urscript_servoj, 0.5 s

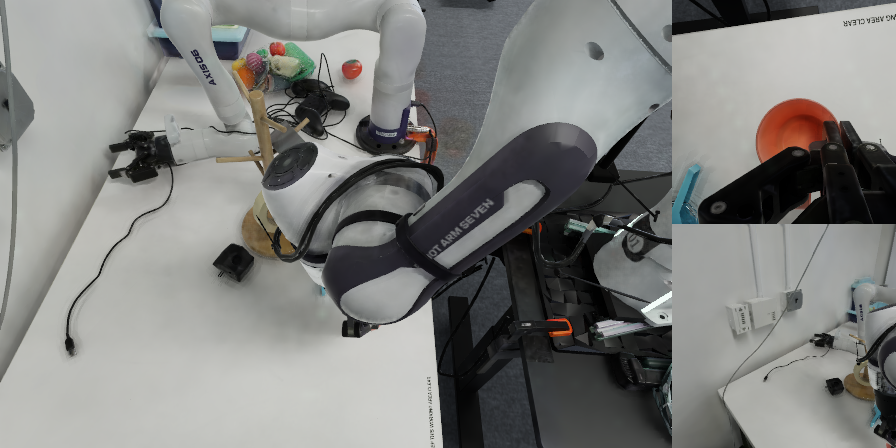R joints 38 28 -26 -123 25 129 1, 464 127 117, -32 6 -95, 12 99 2, 6. Camera 498 408 752, 5 -59 -80, -100 -8 0
servoj([0.6695, 0.4866, -0.4520, -2.1552, 0.4425, 2.2477, 0.0184])
rq_move(238)

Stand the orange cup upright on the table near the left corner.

servoj([0.6578, 0.7478, -0.4281, -1.9091, 0.4298, 2.0506, 0.1459])
rq_move(255)
